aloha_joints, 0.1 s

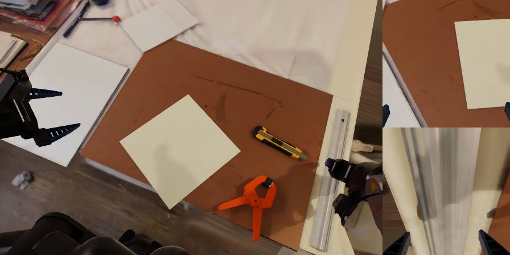R joints -101 -71 94 -77 81 -56 -68, 567 -269 31, 41 8 -91, -16 99 1, 63. L joints 45 58 90 -121 -55 -81 -67, 240 413 214, 76 -32 -57, -38 -93 2, 101. Camera 165 18 744, 35 20 -92, 54 -84 2
[0.781, 1.009, 1.573, -2.119, -0.951, -1.407, -1.172, 1.00, -1.766, -1.232, 1.633, -1.345, 1.410, -0.984, -1.183, 0.63]

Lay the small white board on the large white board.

[0.781, 1.009, 1.573, -2.119, -0.951, -1.407, -1.172, 1.00, -1.788, -1.300, 1.631, -1.453, 1.460, -0.948, -1.118, 0.63]
